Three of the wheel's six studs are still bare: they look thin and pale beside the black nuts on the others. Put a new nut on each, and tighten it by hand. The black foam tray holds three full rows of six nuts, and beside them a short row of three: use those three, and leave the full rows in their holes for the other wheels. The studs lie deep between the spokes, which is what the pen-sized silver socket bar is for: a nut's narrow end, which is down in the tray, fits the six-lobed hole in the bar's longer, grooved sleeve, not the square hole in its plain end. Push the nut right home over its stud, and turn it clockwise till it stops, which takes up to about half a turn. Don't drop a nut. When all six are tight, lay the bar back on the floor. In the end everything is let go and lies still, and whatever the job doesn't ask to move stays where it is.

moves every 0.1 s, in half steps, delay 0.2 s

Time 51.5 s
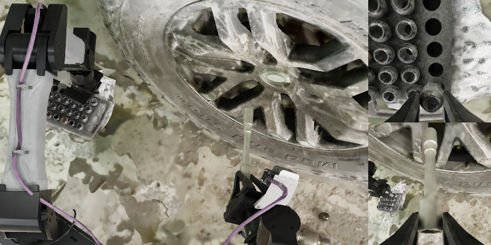C569 R526695297481547586589546494021 L430764371489599502546503589021

R399572494519394481490 L570376376477588379490
R396576486526392485490 L578366366492584370490
R392578479532390491490 L583356363505578364490
R397580476534398497490 L584346365516564362490
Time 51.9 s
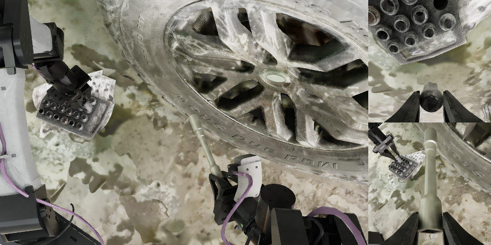C569 R513709300446549568584533543021 L435749356538591481575482564021

R406580472531408504490 L584338372524552361490
R425570465519430507490 L580350384528532373490
R442558461506450510490 L578368393522518383490
R461538458496468512490 L574402405510504408490
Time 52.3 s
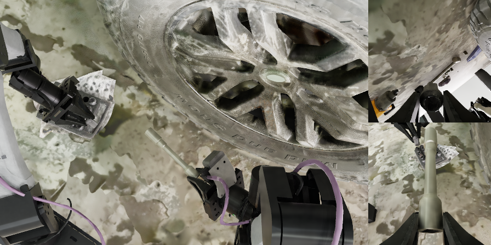C569 R503719303426542552563518576021 L442734341572563471569440541021

R471526459489478512490 L567426423501498431490
R478518459486484511490 L551440450496494453490
R480516461484486513490 L539452472494492468490
R481518463483486511490 L526462485491492479490
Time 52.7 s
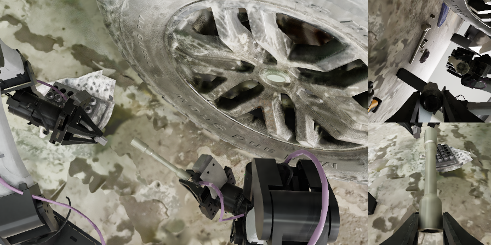C569 R499723303420539545553511584021 L452723325589530467540414531021

R481518463483488511490 L521466489489492483490
R484518465483490511490 L516470492489492486490
R489514472487492509490 L513470494487492487490
R494508483490496506490 L512470492487492487490
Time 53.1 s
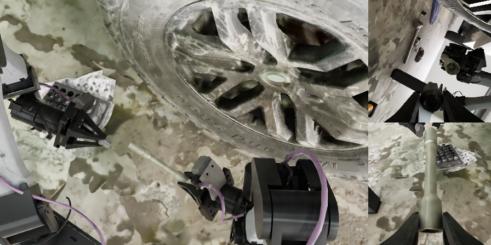C569 R498724301418539542550514585021 L454722325591528468537412529021

R497500492495498503490 L513472491485494488490
L511474491486494490490
L507482493488496493490
L504488495492498495490
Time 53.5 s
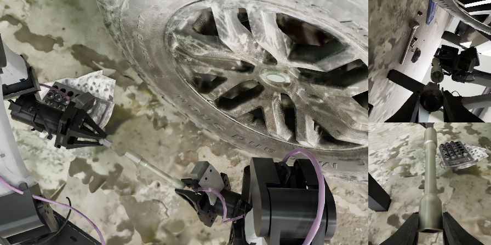C569 R497725298415538538547520586021 L454720324592524469534411531021

L502494499
hold
hold
hold
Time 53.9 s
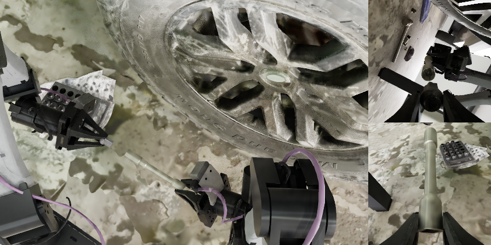C569 R497725298415538537547520586021 L455718324593520470531412536021

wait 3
L500508500489498509490
L501512502475496516490
L504516500455492529490
L506518498442490540490
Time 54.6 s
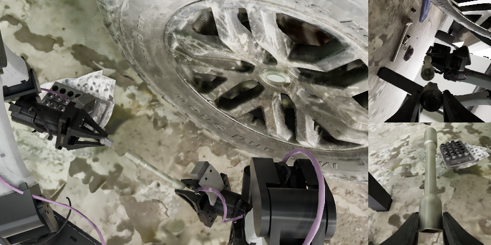C569 R497725298415538537547520586021 L455718324593520470531413538021

L509514499442490542490
L509508506449492542490
L510504508467494533490
L513506509480494525490
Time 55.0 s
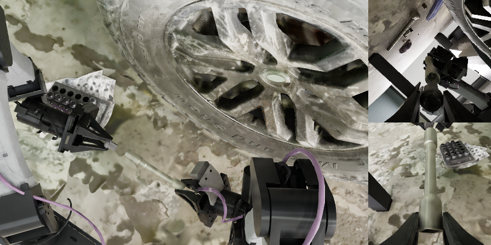C569 R497725298415538537547520586021 L458720322591524466541432561021

L513504501489496516490
L513502499496498512490
L508498502503498508490
L504496507506498506490
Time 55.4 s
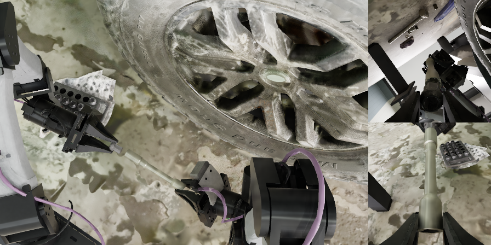C569 R497725298415538537547520586021 L460721320588529463547446570021

L501496513508498505490
L500496514507496503490
L500494514507496503490
L498494516507496503490
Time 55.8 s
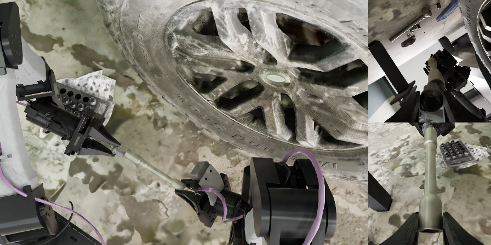C569 R497725298415538537547520586021 L462721319587529461548448571021

L498494516507496503490
L498494516507496503490
L498496516507498503490
L499498510
L500500504
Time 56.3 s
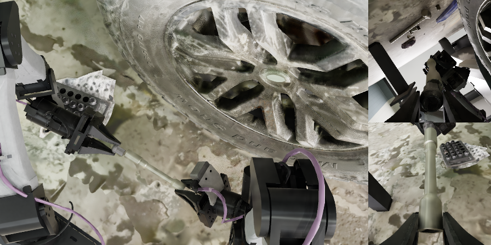C569 R497725298415538537547520586021 L461721320587531462548448570021

hold
hold
hold
hold
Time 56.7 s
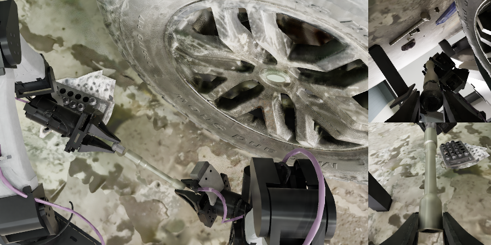C569 R497725298415538538547520586021 L461721321587532463548447570021

hold
L502498499
L503496498
L510496494500506500490
L518498491500510500490
L515500493500508500490
L507500496
hold
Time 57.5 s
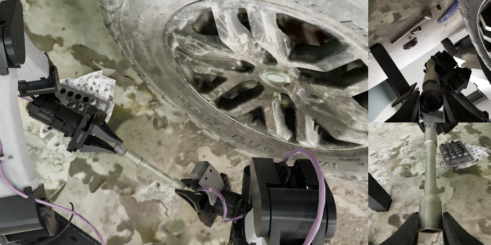C569 R497725298416538538547520586021 L463720320586532460551447568021

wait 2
L501502502502496499490
L505504504
L511504498502494499490
L516504495501494497490
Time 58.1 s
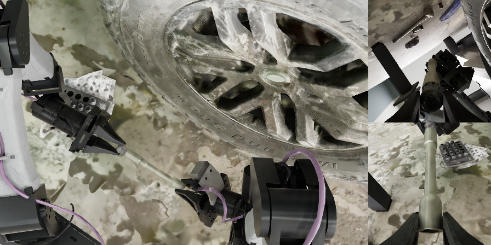C569 R497725298416538538547520586021 L464720319586532459551447567021

L515502493
L512502492
L508500495
L503500498
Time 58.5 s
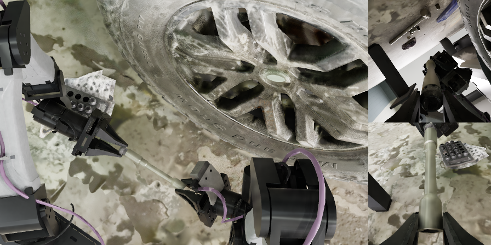C569 R497725298416538538547520586021 L466720318587531462549446568021

hold
hold
L501500497498500497490
L501498497496500493490
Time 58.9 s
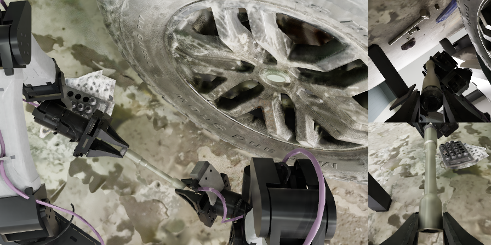C569 R497725298416538538547520586021 L466720318587531463549446568021

L500506496494498490490
L498514494489498486490
L499520491489496486490
L498522489491496489490
R496498498 L496516491494498494490
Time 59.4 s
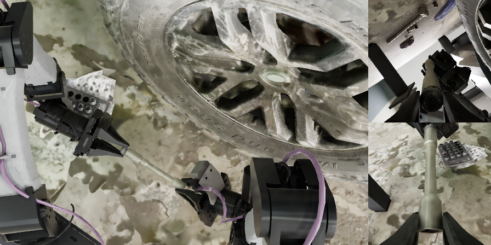C569 R497725298416539538548520585021 L467721318588527462547445569021

R496496500 L497512492
R498496501 L497512492
R498496501 L497512492
R498496501 L497512492
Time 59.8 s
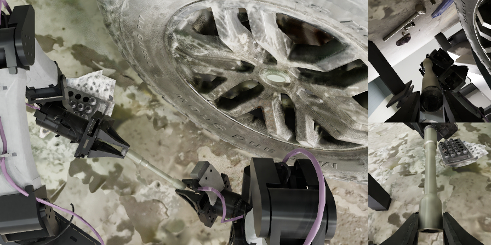C569 R497726298416539538548521585021 L467722318589524463545445571021

R497496502 L497512492
R498496501 L497510492
R498496501 L497508492
R498496501 L498506494
R498496501 L498504494
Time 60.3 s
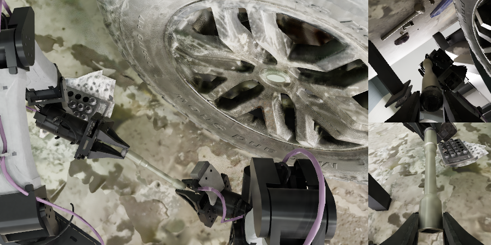C569 R497726298416539538548521585021 L466723318590523464543446572021

R498496501 L500504496
R498496501 L500502496
L500502496
R498496501 L500502496
L500502496
L498502497
L498502497
hold
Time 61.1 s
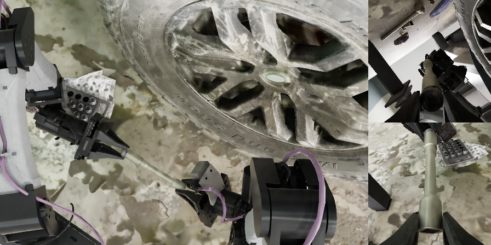C569 R497725298416539538548521585021 L466723318590522464543446573021

hold
hold
hold
hold
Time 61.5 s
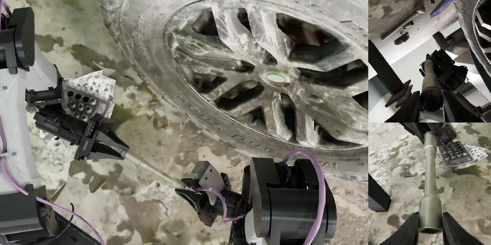C569 R497725298416538538548520586021 L466723317590523463543446572021

hold
R500504500
R500504500 L506500498
R500504500 L511500495502502499490
R500504500 L508500497502502499516
R500504500 L507502500503500501516
R500504500 L506502501503500501514
R501510494493502497490 L504498502
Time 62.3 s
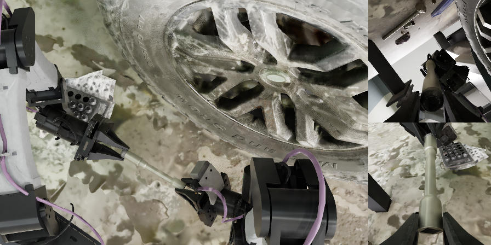C569 R497724298415537538547519586021 L466724317590523462544446572028

R502512492493502497490 L504496502
R502512492493502497490 L504496502
R513510494495506496490 L491494504496500500490
R522508498496508493490 L480494506492502503490
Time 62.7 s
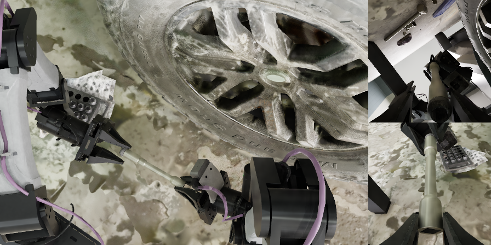C569 R496724299415536538546518587021 L467724317589524462545445571035

R539486516503522486490 L455514526491502520494
R553462537510536479490 L434536545491502534500
R562418560519560471490 L412566585495496563500
R564380585529576464490 L402588613501492587500
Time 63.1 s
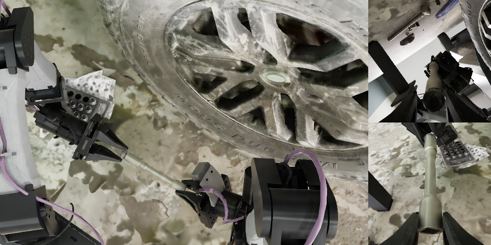C569 R498724297417539539549520585021 L464726318588527460548448570026

R568364587532592461490 L396596641509484606500
R568362580531604459490 L390592666517476620500
R575378557522614457490 L384586682525462627500
R589392538518622455490 L384582689532454631500
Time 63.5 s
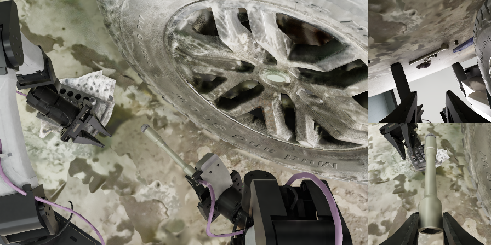C569 R504707304443547567577500564021 L449740335567564463565473572026

R601406513512628449490 L384574693542440632500
R612418490508630442490 L380562701554430632500
R613418468503626431490 L399556684561432613500
R608404457504624417490 L418558660562438596500
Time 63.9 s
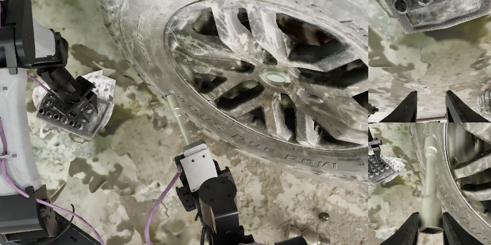C569 R506693306486549586594479527021 L435753357520596482559503581026

R590376459507608407490 L445566602547454565500
R577356457508592402490 L462566567533468543500
R568362466509574411490 L471544547523480525500
R565376475510558422490 L479526545520486516500
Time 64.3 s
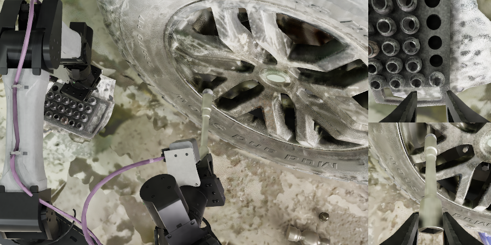C569 R509686304528551582589454499021 L430763371487599501542505591026

R569410482510544441490 L482506542518492510500
R563434488510536453490 L485496540516494506500
R557450489512530464490 L487494535513496506500
R545452492514526470490 L487494532512496507500
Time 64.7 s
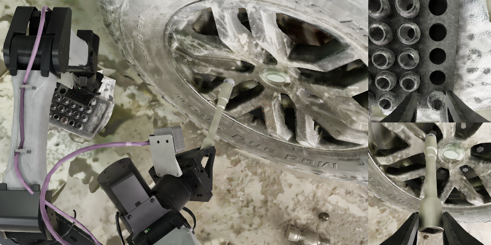C569 R511674303552541575573433486021 L428769372480598503537504593026

R542450495516524473490 L489494531510496505500
R537448495517522475490 L489494531510496505500
R537448495518522476490 L492496524509496503500
R537448495518522476490 L494498513507498503500
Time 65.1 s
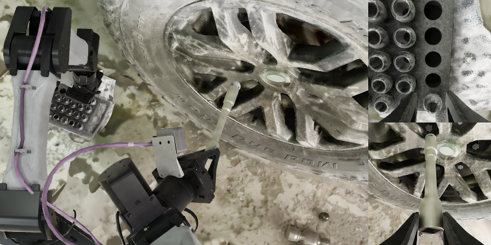C569 R513674302555541573570430486021 L428769374479598505536503593026

R536450496516522478490 L496502505
R533456496515520479490
R528464492513516480490
R524474489511514484490
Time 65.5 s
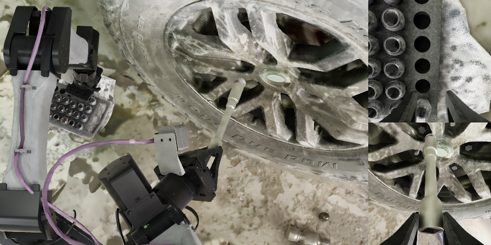C569 R514671303558537572568429482021 L427768377478597509535500594026

R520480490507512486490
R516486492507508488490
R510490494505506492490
R505496497505504497490
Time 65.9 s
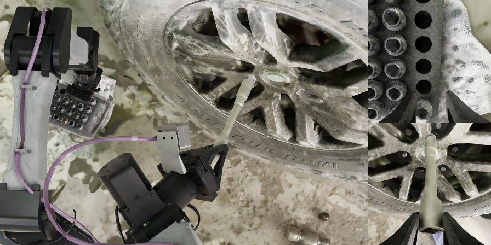C569 R516668303563531571563426477021 L427768376477597508535500594026

hold
hold
hold
hold
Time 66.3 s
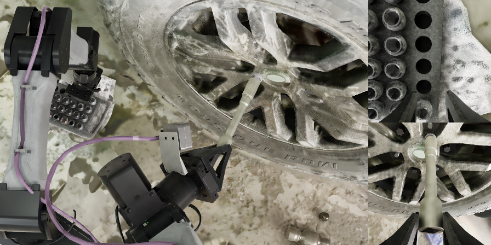C569 R517667302566528570559424474021 L427768376477597508535500594026

hold
R499504498
R499504498
hold
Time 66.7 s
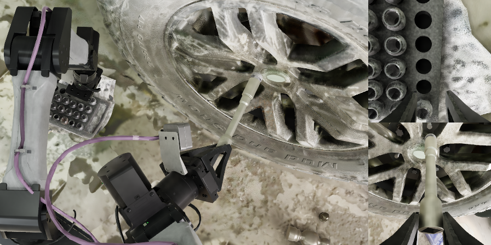C569 R517667302566528570560425473021 L427768376477597508535500594026

hold
R500500504
R498500508498498501490
R499498517
R501496523500496500490
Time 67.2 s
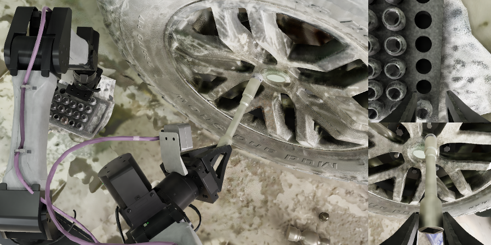C569 R517667302566528570560425473021 L427768376477597508535500594026

R505498530
R504498533
R505500537497494499490
R504502540496492500490
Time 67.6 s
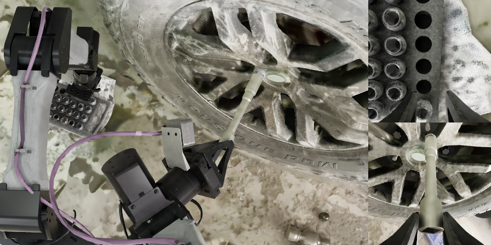C569 R519667304567526569559425471021 L427768376477597508535500594026

R504502540497492502490
R503502538498492504490
R500500533498492504490
R497500528499492506490
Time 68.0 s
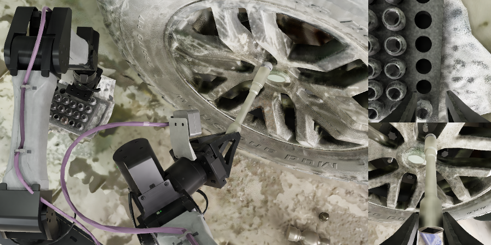C569 R522667308568525568557423471021 L427768376477597508535500594026

R491496523499492506490
R487496520500492507490
R486496519500492507490
R486496519502492506490
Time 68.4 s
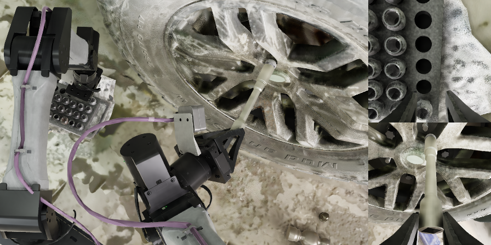C569 R524668310569525568557423471021 L427768376477597508535500594026

R486496519502492506490
R488494518502492506490
R490492514500494504490
R495492510
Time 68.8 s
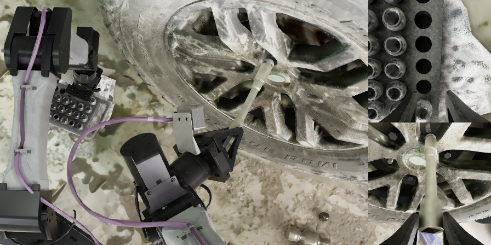C569 R523668311567527569558423473021 L427768376477597508535500594026

R496494505
hold
hold
hold
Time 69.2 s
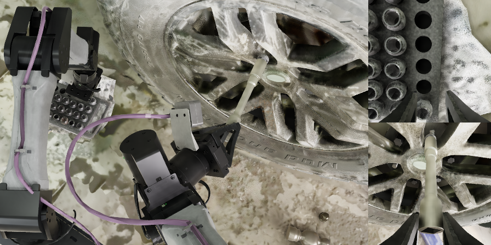C569 R522668312565528570560424474021 L427768376477597508535500594026

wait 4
R503498501
R501498502
R504496507501502502490
R505496511
R507496515502502503490
R507502515500502504490
R507508515
R504510514
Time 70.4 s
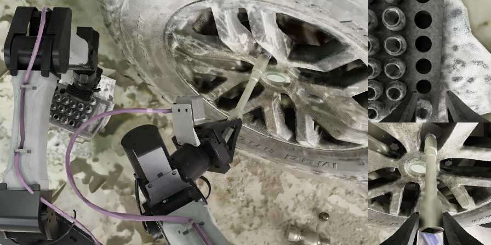C569 R523666314566527570560426472021 L427769376478597508535500594026

R504514509497500502490
R503514508
R502514506
R500516504
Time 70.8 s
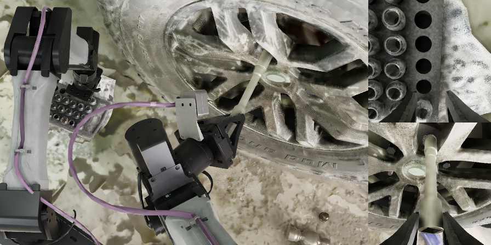C569 R524665316566527570561427470021 L427769376478597508535500594026

R499518503
R499518503
R499518503
R498516501
R498516501
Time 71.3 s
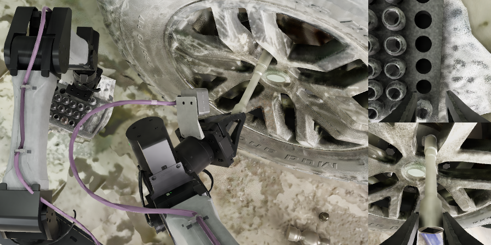C569 R524665316567527570561427470021 L427769376478597508535500594026

R497516499
R497516499
R499514498
R499514498494496499490
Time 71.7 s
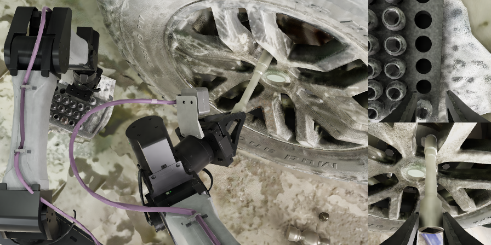C569 R524665316567527569561427469021 L427769376478597508535500594026

R497514499494496499490
R499512498494498499490
R498512497
R500512496494498499490
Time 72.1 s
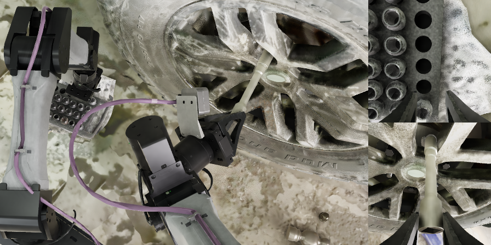C569 R524665317567526569561428468021 L427769376478597508535500594026

R498512497494498499490
R498512497494498499490
R501510497494498499490
R501510497494498499490
R498510497494498499490
R501510497
R501510497
R501510497
R501510497
R499510498
R499508498
R499508498
R497508499
R497506499
R497504502
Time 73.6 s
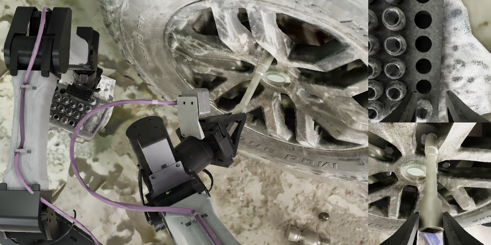C569 R524665316568527569561427469021 L427769376478597508535500594026

R497504502
R497504502
R497504502
R497504502
R497504502
R497504502
R497502502
R497502502
R493504497
R490504492
R489506483
R488506474498500501490
R483504470494498499490
R482498471496498500490
R486472478506504501490
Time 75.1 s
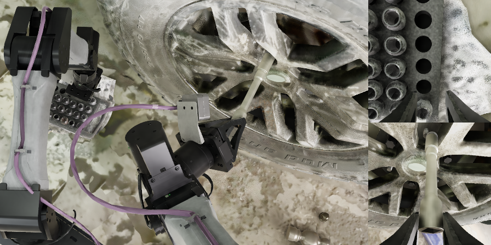C569 R524669314567529568560425472021 L427769376478597508535500594026

R484466482509504503490
R495434489527516502490
R506414498538524500490
R510400508547526499490
